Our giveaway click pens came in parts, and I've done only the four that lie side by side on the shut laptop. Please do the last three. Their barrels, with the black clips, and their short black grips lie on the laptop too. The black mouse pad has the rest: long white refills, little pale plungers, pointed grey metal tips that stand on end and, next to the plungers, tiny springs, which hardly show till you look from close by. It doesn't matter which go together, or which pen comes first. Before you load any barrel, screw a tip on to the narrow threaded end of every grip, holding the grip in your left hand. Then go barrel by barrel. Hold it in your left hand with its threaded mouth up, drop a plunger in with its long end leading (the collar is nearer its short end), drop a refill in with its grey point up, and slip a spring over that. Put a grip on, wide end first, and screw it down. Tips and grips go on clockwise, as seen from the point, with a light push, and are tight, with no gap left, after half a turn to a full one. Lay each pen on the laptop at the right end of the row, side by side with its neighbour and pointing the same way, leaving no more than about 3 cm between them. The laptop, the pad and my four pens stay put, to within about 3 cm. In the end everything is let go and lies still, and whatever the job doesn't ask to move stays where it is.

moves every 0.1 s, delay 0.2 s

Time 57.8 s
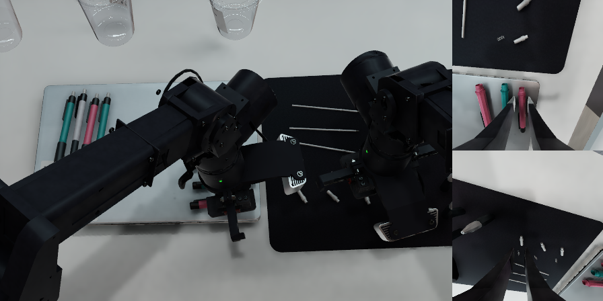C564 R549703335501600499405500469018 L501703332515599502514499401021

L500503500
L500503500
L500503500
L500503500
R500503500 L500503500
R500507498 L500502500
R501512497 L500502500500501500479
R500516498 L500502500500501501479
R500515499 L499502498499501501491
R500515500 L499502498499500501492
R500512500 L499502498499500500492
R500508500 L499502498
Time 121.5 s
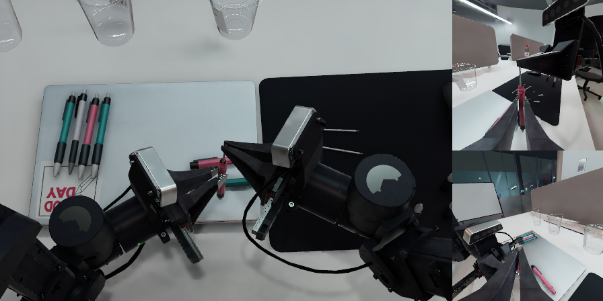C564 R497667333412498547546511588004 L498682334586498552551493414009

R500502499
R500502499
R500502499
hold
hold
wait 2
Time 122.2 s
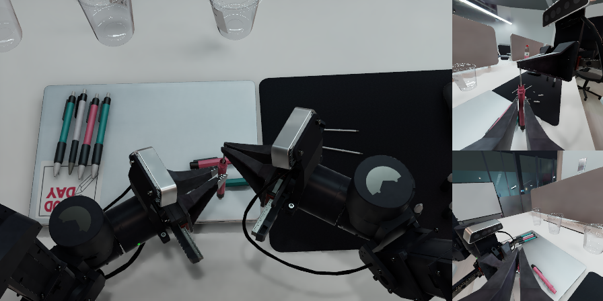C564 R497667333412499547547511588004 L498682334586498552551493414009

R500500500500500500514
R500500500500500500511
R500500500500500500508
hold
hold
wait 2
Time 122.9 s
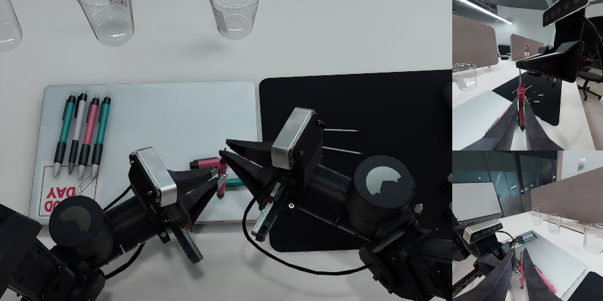C564 R497667333412499547547511588014 L498682334586498552551493414009

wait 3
R505499498
R509499495
R521500492495503497500
R530502490490505495500
R541511491477512488511
R547522493466518482511
R553532494457523477506 L499501498502501502492
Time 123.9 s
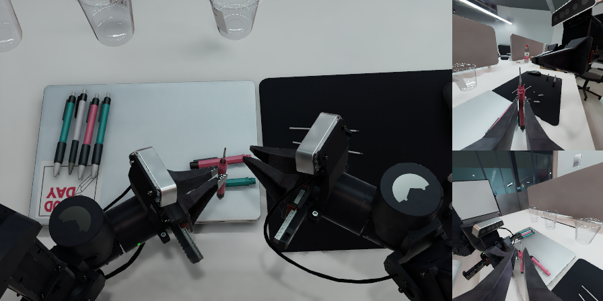C564 R508666330416510554554517582018 L498682334586498552551493414009

R557538494453524474500 L499501496505501505492
R560538491451524471500 L498502492510502510492
R561536487451524471500 L497503490514502514492
R562535484452522470500 L498504490513502513492
R562534482452520470500 L499504492510502510492
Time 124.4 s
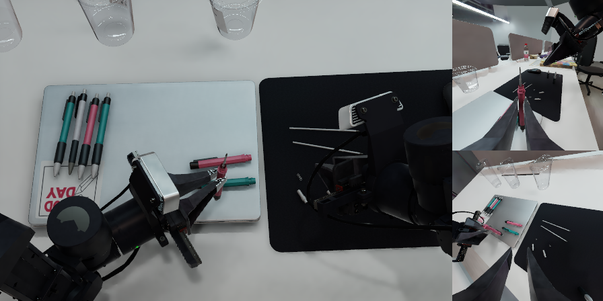C564 R533677331455574550589528537024 L497682332586502551550506414009

R558530482459516474500 L499502495505502505492
R554527482465512478500 L500500497502502502492
R540519485477507487500 L500500498
R528512489487503493500
R513504493494500497500
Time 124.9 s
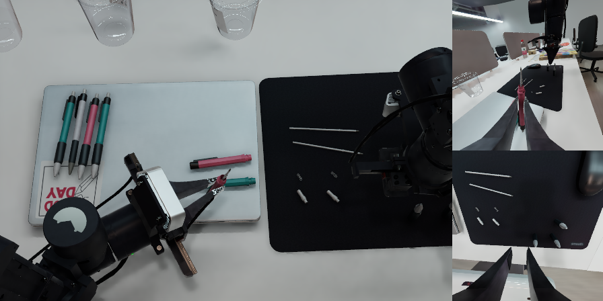C564 R558691327497600504600503503024 L497683330587505549548517414010

R505501495497499499500
R501500495
R501499495
R501499496
R501499496
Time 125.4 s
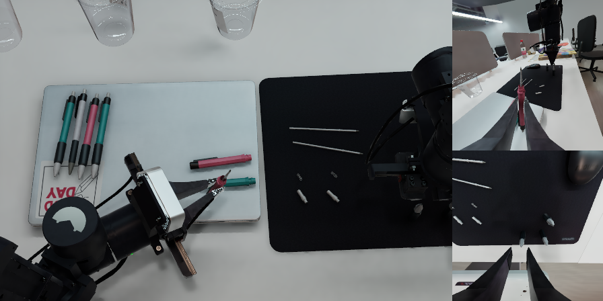C564 R561693327499600501600500503024 L497683330587505549547517414010

R501499496
R500499498
hold
hold
hold
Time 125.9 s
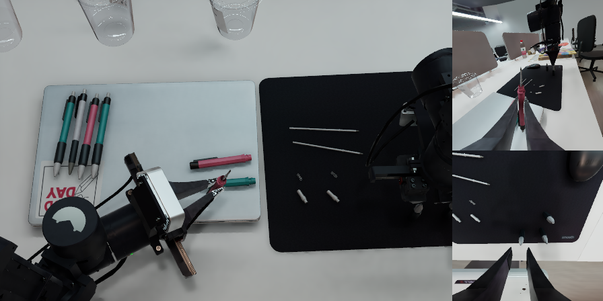C564 R561692325500600499600500503024 L497683330587505549547517414010

hold
R500504500
R500508500
R500518499
R500525500
R500527501
R499526502
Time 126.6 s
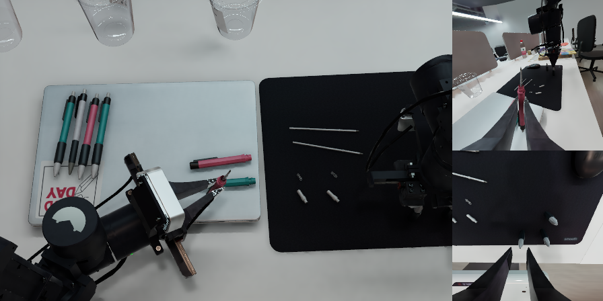C564 R561697325500600499600500503024 L497683330587505549547517414010

R499519502
R500512502
R500506502
R500504500
R500503499
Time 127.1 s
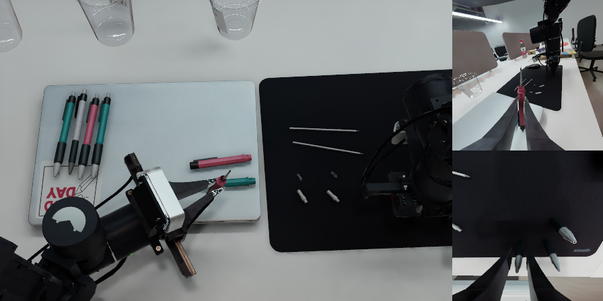C564 R561704325499600500600501503024 L497683330587505549547517414010

R500503499
R500503500500501499476
R500503500500501499476
R501502500499501499488
R501502500500500499489
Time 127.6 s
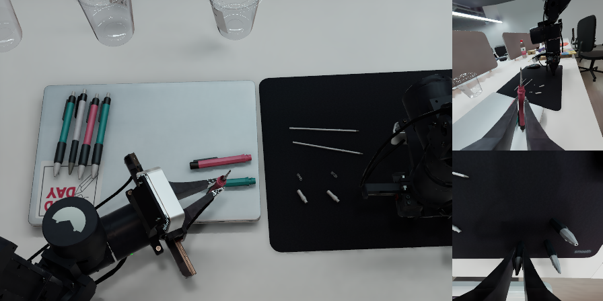C564 R561705325499600500600501503012 L497683330587505549547517414010

R501502500500500500489
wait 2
R500495500
R500488500
R500473499500499500490
R499461499500497500490
R492460499501485500490
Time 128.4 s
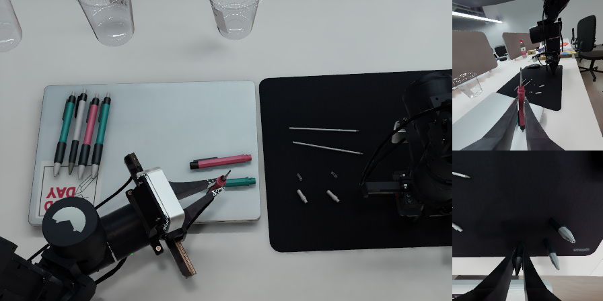C564 R561701325499600499600501503012 L497683330587505549547517414010

R487464497501473500490
R478471497502456501490
R473476498503446501490
R469479498504439501490
R469480498504437502490
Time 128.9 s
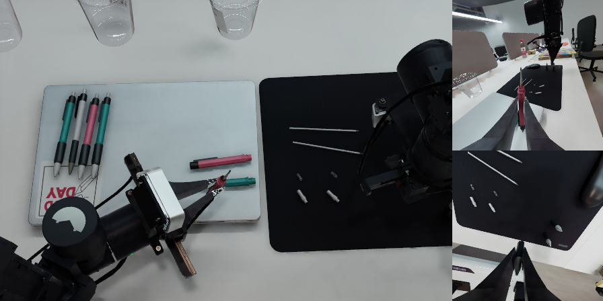C564 R554686325498600502587501549012 L497683330587505549547517414010

R469480499504437501490
R468481499505437501490
R468481498506437500490
R468481498506437500490
R468480498507437500490
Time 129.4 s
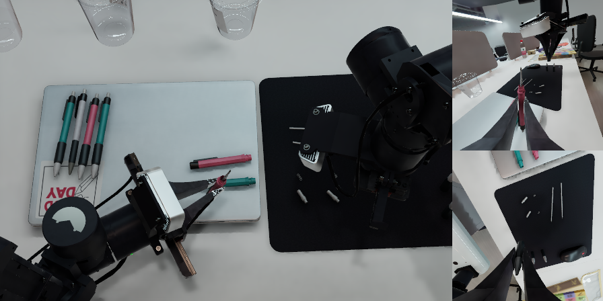C564 R542678325493600506517496598012 L497683330587505549547517414010

R468481498507436500490
R468481498508436500490
R469481498508437499490
R469481497509437499490
R469481496510437499490
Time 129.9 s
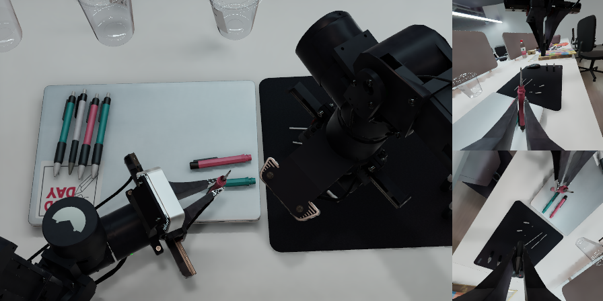C564 R527668327486599508422484560012 L497683330587505549547517414010

R467484496511437499490
R466486496511437499490
R464494497510444499490
R463501497510451499490
R470506498507467500490
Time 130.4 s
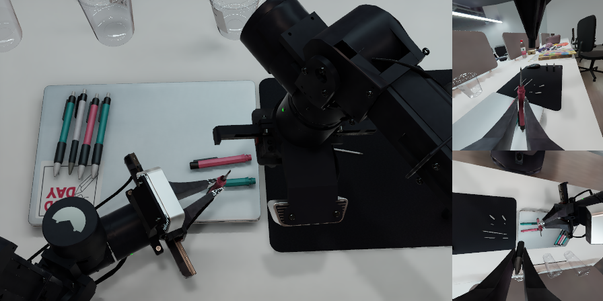C564 R511662328479597508407483468012 L497683330587505549547517414010

R477506499504480501490
R488502500502491501490
R495499499501497501490
R498497498
R498497499
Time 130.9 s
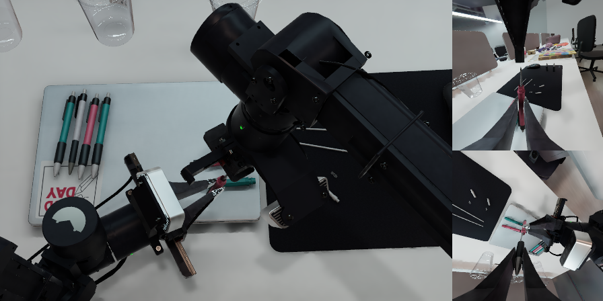C564 R502665328477597507421486440012 L497683330587505549547517414010

R499497498
R499497498
R499498499
R500498499
R500498499
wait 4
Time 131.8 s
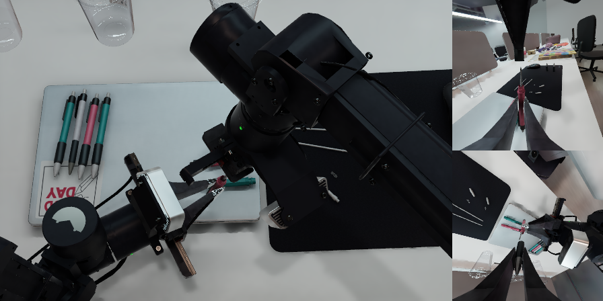C564 R502664328476597507422485440012 L497683330587505549547517414010

R500502500
R500504500
R498510501
R497514502
R497513502
R497510502
R498504502
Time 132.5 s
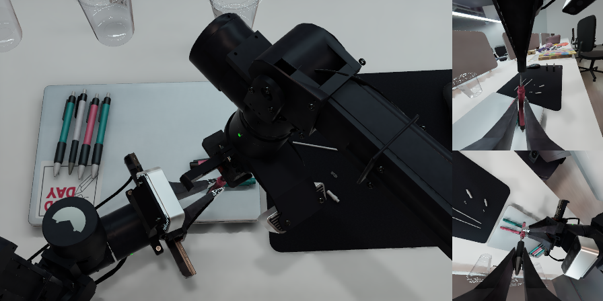C564 R501669328477597507422485440012 L497683330587505549547517414010

R498501501
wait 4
R500501501
R500503501
R499506502
R498508502
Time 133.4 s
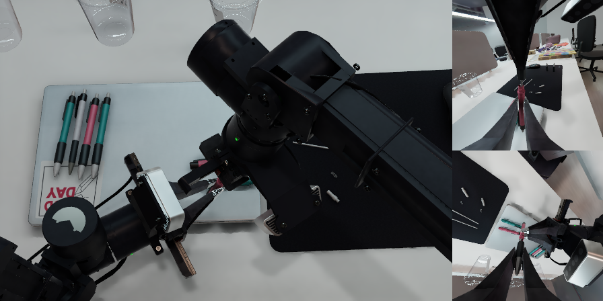C564 R501671328476597507422485440012 L497683330587505549547517414010

R498508502
R498508501
R499506501
R499504501
R499503500
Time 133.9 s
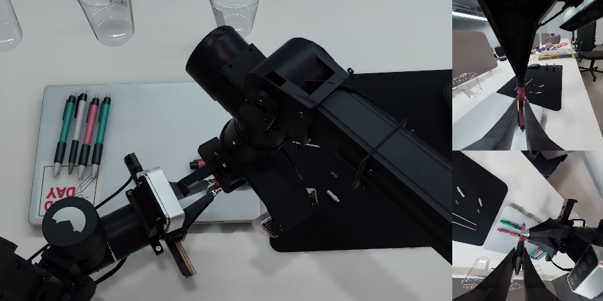C564 R500674329476597507422485440012 L497683330587505549547517414010

R500502500
hold
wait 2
R500501501494522501490
R500503501488544503490
R499504500484557505490
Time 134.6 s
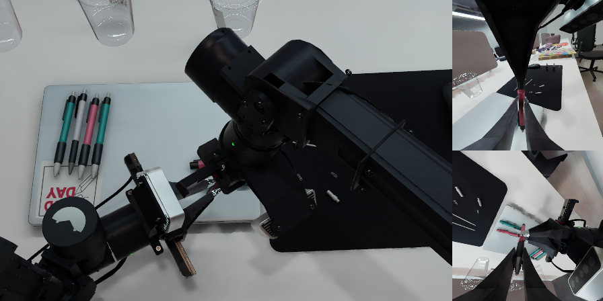C564 R500674329476597507417484446012 L497683330587505549547517414010

R499505500483561506490
R498505500483562506490
R498505500483563506490
R498505500483563506490
R499504500482563506490
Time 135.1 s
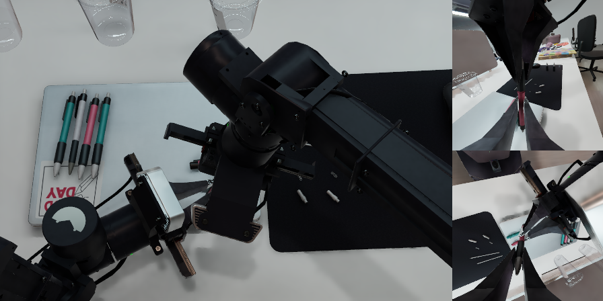C564 R500676327475597507411475538012 L497684330587506549547517414010

R500504500482562505490 L501498500
R499505499482562506490 L501498500
R499506499482563506490 L501498500
R499505500482563506490 L501497500
R500503500482563506490 L501496500
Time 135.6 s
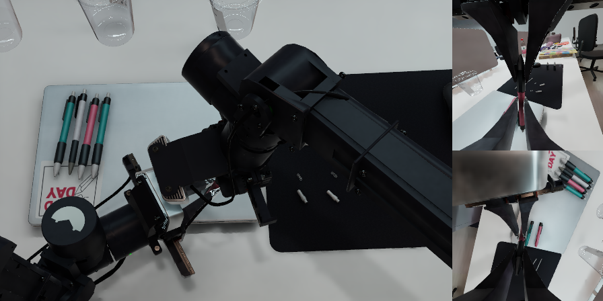C564 R498677326474596507485488598012 L496684330587507549548516414009

R500502500482562506490 L501496500
R500502500482562506490 L501496500
R500502500482563506490 L501497500
R500502500482563505490 L501497500
R500502500483563505490 L501497500
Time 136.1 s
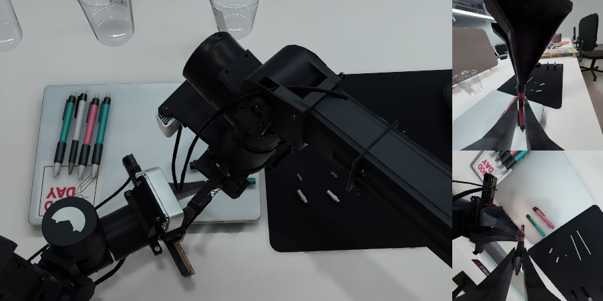C564 R497676326473596508566512574012 L496684330587506550548516414009

R500503500483562505490 L501498500
R500503500483562505490
R500503500483563505490
R500504500483563505490
R500500500500500500490
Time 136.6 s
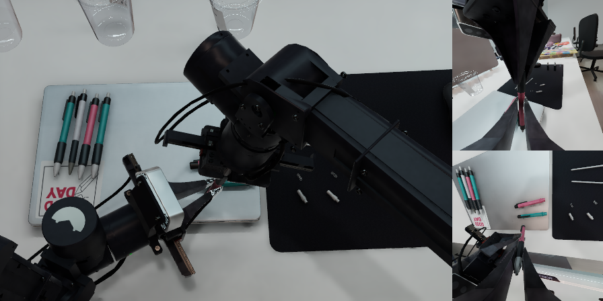C564 R496675328474596509592527473012 L496684330587506549548518414009

R500500500500500500490
hold
R500502499497507500490
R500502499
R499502499
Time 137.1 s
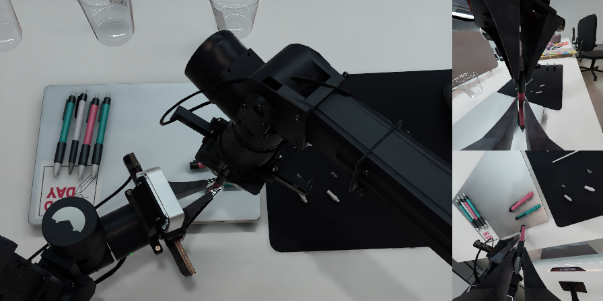C564 R496675328474596509585527455012 L497683330587505549548518414009

R499503499
R499503499 L499502500
R499503499 L499502501
R499503499
R499502499
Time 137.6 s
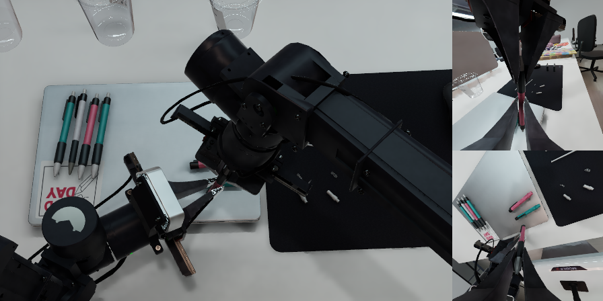C564 R496675328475596509585527455012 L497683330587505549547518414009

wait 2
R500501499500500500514
R500500500500500501511
R500500499500500500507
R501496503 L499507498
R502496504 L499507498498500502492
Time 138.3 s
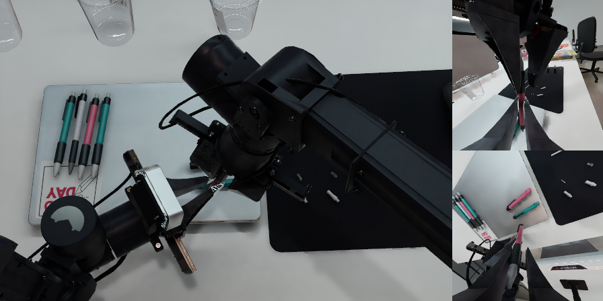C564 R496677327475597507585525454022 L497681330587502549548519414009

R502497503 L499506499
R502498502 L499504500
R501498501 L500503499
R502492501 L500502499
R504486500
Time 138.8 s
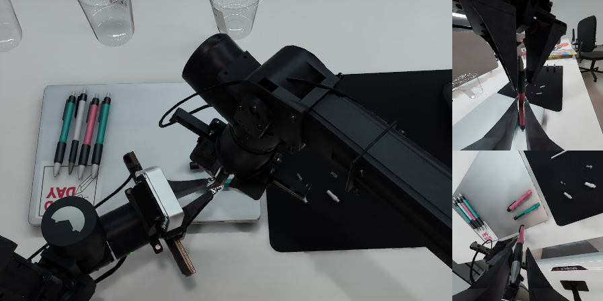C564 R496676328475597508585526454022 L497683330587504549548518414009

R509479498499503500500
R513473496498505500500
R523483498495520499495 L497500503502498507492
R530498500491533498495 L493500506505497514492
R538515504487548496500 L486501513510498529492
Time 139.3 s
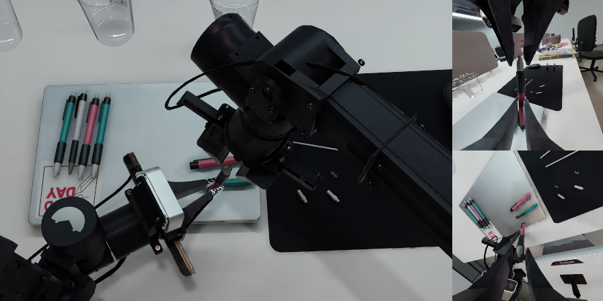C564 R500667328475596509580526446020 L496683330587507549547519414009

R542525506486558496500 L481504518514499541492
R543527507488562496500 L476510518514504551492
R541526509490563496500 L473517516512509556492
R540526509491564496500 L471519514509518556492
R542528508491564496500 L471519513507524555492
